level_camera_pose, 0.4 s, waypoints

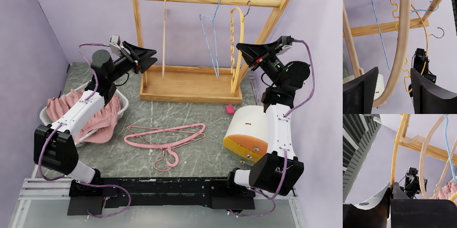R 255 458 546, -61 -30 73, 3 92 40, 5. L -47 554 589, 73 -12 67, 6 -97 -23, 48. Camera 966, 4 86 52, 100 -4 0
R564615387439470573503592540005 L488639397573488567506403477048

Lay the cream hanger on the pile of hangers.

R564614386439470573503592540000 L489633401565481574501404474048
